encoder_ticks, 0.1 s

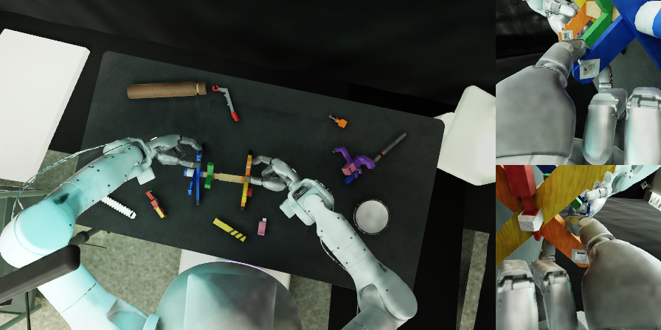R joints 44 -42 27 95 -47 4 -18, 405 16 114, -23 95 -22, -73 -2 68, 23, tips -48 -80 197, -46 -112 198, -27 -79 96, -7 -82 91, 12 -87 82. L joints 114 -48 -65 88 -10 13 21, 419 169 134, -33 -87 -35, 70 2 -71, 27, tips -51 76 194, -50 115 195, -26 78 96, -7 82 92, 11 86 82. Camera 381 10 1287, 4 1 -100, 16 -99 0
2545,1567,2359,3128,1516,2089,1843,23,-48,-80,197,-46,-112,198,-27,-79,96,-7,-82,91,12,-87,82,3345,1507,1309,3045,1930,2190,2283,27,-51,76,194,-50,115,195,-26,78,96,-7,82,92,11,86,82

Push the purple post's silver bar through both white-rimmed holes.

2538,1568,2357,3138,1512,2067,1839,0,-48,-80,197,-45,-111,198,-27,-79,96,-7,-82,91,12,-87,82,3331,1498,1329,3031,1910,2206,2280,0,-51,76,194,-50,115,195,-26,78,97,-7,82,92,11,86,82
